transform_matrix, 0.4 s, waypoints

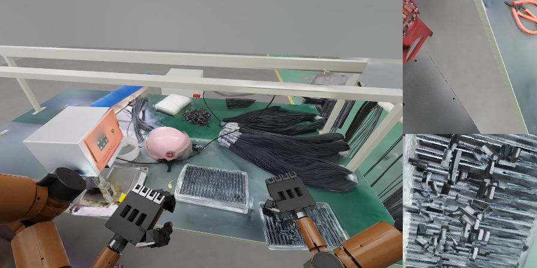R 516 -322 68, 13 -7 -99, -85 50 -15, 41, tips -97 -77 146, -97 -115 149, -74 -136 149, -38 -90 42, -19 -109 35. L 397 115 159, 17 -37 -92, 98 17 11, 41, tips -94 77 146, -98 118 149, -73 135 148, -37 90 43, -18 109 35. Base. Head 0 39. Camera 95 -1 787, 78 0 -63, 0 -100 0
right matrix: -0.506 -0.852 0.132 0.516 -0.863 0.500 -0.074 -0.322 -0.004 -0.151 -0.988 0.068; gripper: 0.041; thumb: -0.097 -0.077 0.146; index: -0.097 -0.115 0.149; middle: -0.074 -0.136 0.149; ring: -0.038 -0.090 0.042; little: -0.019 -0.109 0.035
left matrix: -0.111 0.980 0.166 0.397 0.916 0.166 -0.366 0.115 -0.387 0.111 -0.916 0.159; gripper: 0.041; thumb: -0.094 0.077 0.146; index: -0.098 0.118 0.149; middle: -0.073 0.135 0.148; ring: -0.037 0.090 0.043; little: -0.018 0.109 0.035
base: 0.000 0.000 0.000
head: 0.000 0.685

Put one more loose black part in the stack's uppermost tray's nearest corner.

right matrix: -0.762 -0.640 0.101 0.516 -0.648 0.755 -0.106 -0.322 -0.009 -0.146 -0.989 0.076; gripper: 0.040; index: -0.097 -0.116 0.149; ring: -0.038 -0.091 0.042
left matrix: -0.113 0.980 0.166 0.397 0.916 0.167 -0.366 0.115 -0.386 0.111 -0.916 0.159; gripper: 0.040; thumb: -0.095 0.077 0.146; ring: -0.037 0.091 0.043
